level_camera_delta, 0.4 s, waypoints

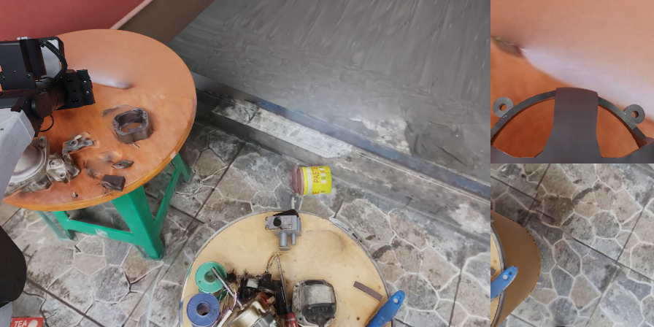R 374 412 180, 0 90 45, 100 0 1, 98. L -371 584 581, -10 60 79, 99 -3 14, 82. Camera 705, 0 83 55, 100 0 0

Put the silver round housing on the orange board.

L502520501497500500459
